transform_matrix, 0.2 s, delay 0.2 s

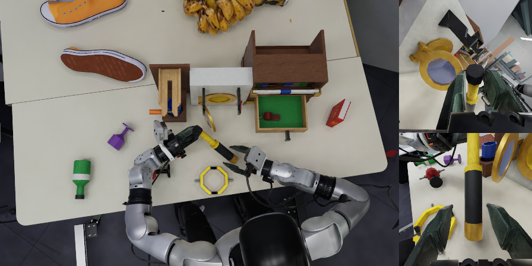R 255 -1 68, 52 79 -32, 80 -58 -14, 50. L 337 81 144, 36 -93 9, -68 -19 71, 24. Camera 140 118 1106, 19 -4 -98, -21 -98 0
right matrix: 0.300 0.800 0.519 0.255 0.183 -0.582 0.792 -0.001 0.936 -0.142 -0.321 0.068; gripper: 0.050
left matrix: 0.641 -0.678 0.361 0.337 0.317 -0.195 -0.928 0.081 0.699 0.709 0.090 0.144; gripper: 0.024

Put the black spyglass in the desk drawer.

right matrix: 0.300 0.797 0.525 0.265 0.193 -0.589 0.784 0.008 0.934 -0.135 -0.331 0.062; gripper: 0.051
left matrix: 0.640 -0.678 0.361 0.337 0.317 -0.195 -0.928 0.081 0.700 0.709 0.090 0.144; gripper: 0.007
